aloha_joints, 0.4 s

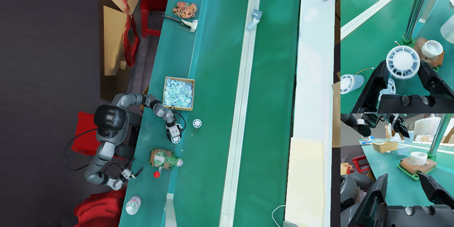R joints 21 -43 13 19 49 -51 68, 138 -176 56, 54 84 -10, 84 -54 0, 66. L joints -50 29 -18 -20 -14 80 -39, 331 12 121, 41 -66 -63, -84 -55 2, 53. Camera 322 -117 1432, -4 20 -98, 98 20 0
[-0.880, 0.505, -0.307, -0.341, -0.251, 1.405, -0.686, 0.66, 0.369, -0.752, 0.227, 0.327, 0.851, -0.885, 1.179, 0.82]

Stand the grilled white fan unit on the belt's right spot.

[-1.096, 0.053, -0.058, 0.151, 0.021, 1.431, -0.178, 0.53, 0.369, -0.752, 0.227, 0.327, 0.851, -0.885, 1.179, 0.83]
